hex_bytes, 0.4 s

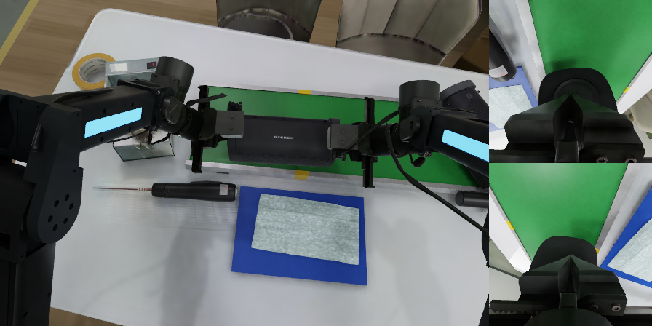R 204 654 335, -49 81 31, -5 33 -94, 0. L -42 648 352, 54 82 17, 8 -25 97, 1. Camera 760, 0 91 41, 100 0 0

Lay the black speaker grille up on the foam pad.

870A2468BA4D8446A6FFF6AB64684060C7E09EFFFF
